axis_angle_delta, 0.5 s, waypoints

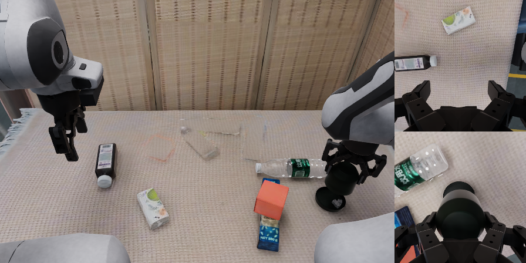R 337 -368 129, 0 0 -100, -50 -87 0, 67. L 325 290 282, 0 0 -100, -100 -4 0, 85. Camera -156 42 725, 75 -3 -66, -4 -100 0

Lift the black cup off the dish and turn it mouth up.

right position: 0.2 -0.1 0.1; rotation: 0.52 -0.25 0.82 0.2; gripper: 2.7
left position: 0.2 -0.1 0.1; rotation: 0.01 -0.21 -0.98 1.1; gripper: 8.5
